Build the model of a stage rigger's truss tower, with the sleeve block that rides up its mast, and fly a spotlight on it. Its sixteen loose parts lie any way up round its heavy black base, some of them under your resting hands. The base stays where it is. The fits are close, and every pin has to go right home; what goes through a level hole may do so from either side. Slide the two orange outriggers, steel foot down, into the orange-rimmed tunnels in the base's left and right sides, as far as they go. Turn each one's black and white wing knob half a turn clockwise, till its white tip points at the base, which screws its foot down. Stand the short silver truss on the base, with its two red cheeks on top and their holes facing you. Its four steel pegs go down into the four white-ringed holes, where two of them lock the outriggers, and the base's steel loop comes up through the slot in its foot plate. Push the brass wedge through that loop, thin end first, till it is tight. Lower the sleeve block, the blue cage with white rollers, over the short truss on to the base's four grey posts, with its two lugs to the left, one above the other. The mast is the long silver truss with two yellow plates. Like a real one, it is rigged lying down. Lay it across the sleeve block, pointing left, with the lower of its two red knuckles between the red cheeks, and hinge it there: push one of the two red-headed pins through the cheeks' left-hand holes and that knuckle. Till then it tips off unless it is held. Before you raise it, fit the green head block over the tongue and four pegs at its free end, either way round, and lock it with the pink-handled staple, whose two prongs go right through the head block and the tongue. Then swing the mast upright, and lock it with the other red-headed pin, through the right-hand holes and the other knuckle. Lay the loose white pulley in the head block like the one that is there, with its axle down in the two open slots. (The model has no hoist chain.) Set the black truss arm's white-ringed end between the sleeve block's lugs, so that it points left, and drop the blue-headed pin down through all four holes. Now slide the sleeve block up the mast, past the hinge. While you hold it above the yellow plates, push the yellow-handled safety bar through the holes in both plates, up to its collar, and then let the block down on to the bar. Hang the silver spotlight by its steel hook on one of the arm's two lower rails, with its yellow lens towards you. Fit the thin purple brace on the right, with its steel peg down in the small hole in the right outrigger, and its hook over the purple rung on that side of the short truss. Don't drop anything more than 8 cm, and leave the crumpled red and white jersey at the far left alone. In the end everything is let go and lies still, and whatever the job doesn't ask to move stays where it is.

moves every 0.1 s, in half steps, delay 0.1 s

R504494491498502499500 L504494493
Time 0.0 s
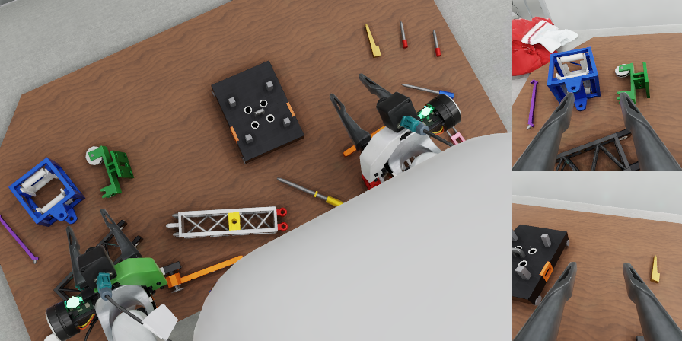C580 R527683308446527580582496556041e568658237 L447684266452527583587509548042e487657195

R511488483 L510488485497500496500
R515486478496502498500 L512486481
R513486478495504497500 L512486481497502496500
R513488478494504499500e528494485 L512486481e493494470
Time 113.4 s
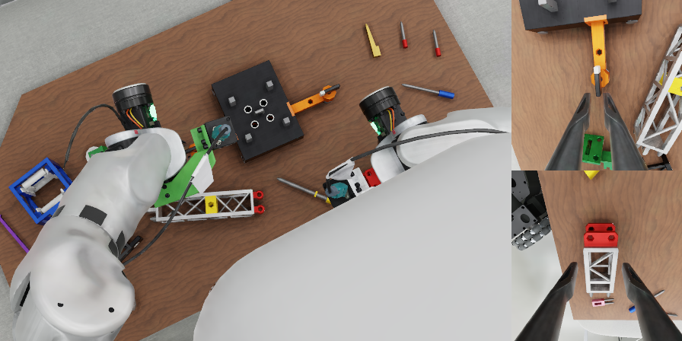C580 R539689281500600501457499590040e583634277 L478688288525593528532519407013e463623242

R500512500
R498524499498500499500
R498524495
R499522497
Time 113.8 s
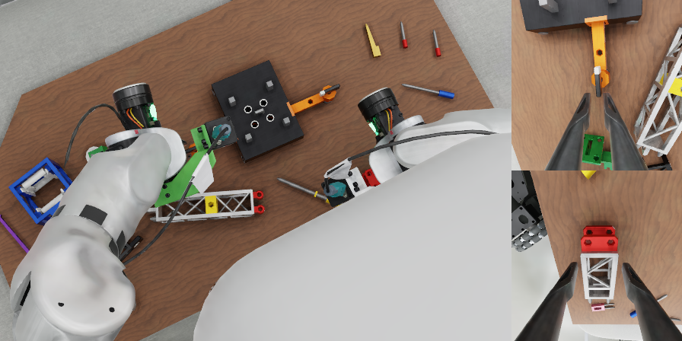C580 R539692281500600501458499591040e582635276 L478688288526593528532519407013e463622242

R499524497
R499520497
R500514496
R499510497
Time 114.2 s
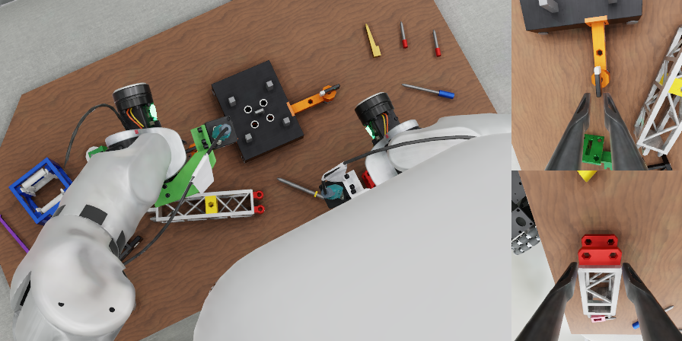C580 R539696281500600501458499591040e581637276 L478688288526593528532519407013e463622242

R499506497e495496506
Re496494507
R499498502500500500460
R500500500500500500460
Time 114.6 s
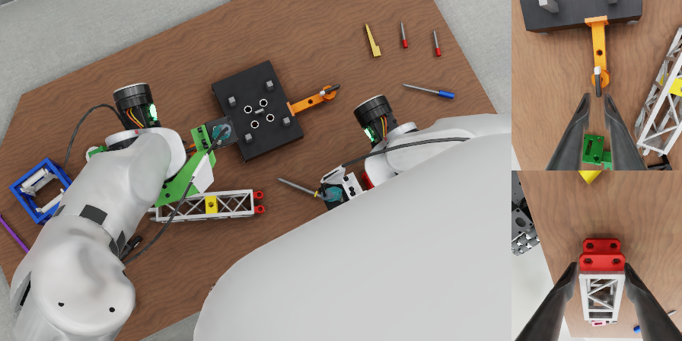C580 R539697281500600501457500590036e580637276 L478688288526593528532519407013e463622242

R500500500500500500469
R500500500500500500468
R500500500500500500468
R500492500
R500484500
R499476502
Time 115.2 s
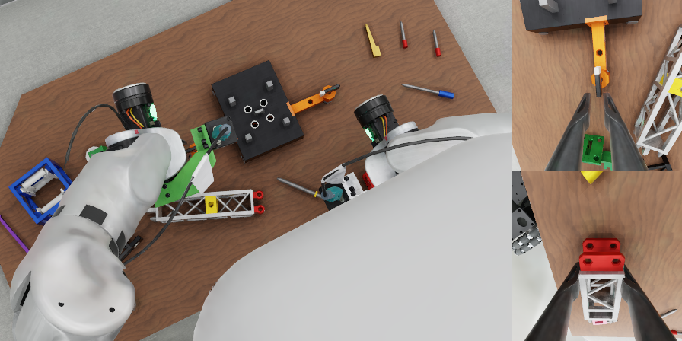C580 R539696281501600500457500590032e581636276 L478688288526593528532519407013e463622242

R499472502
R499470502
R499470502
R499476502
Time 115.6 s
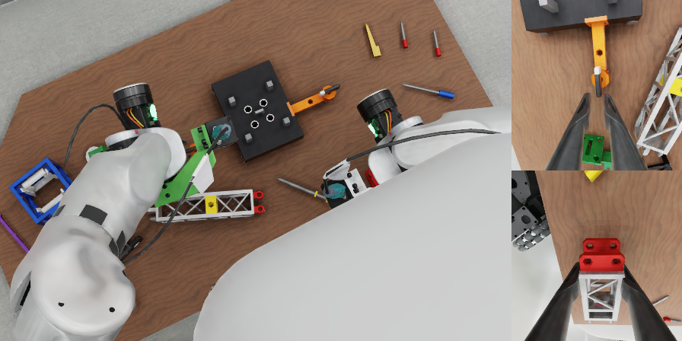C580 R539691281501600500457500590032e582634277 L478688288526593528532519407013e463622242

R499490502
hold
hold
hold
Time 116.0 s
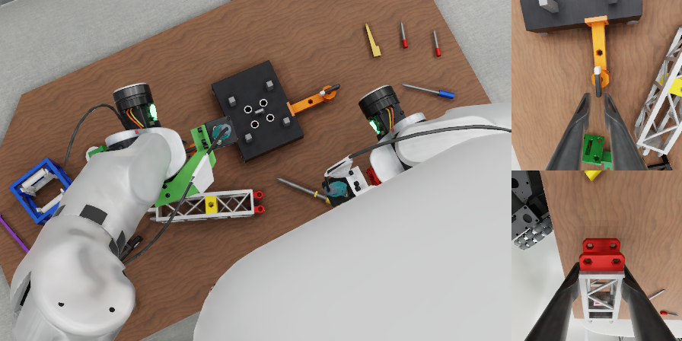C580 R539689281500600500458500591032e583633278 L478688288526593528532519407013e463622242

R497496501499504506490
R492492503497508514490
R488486505497514523490
R484482505498518530490
R483482507498518532490
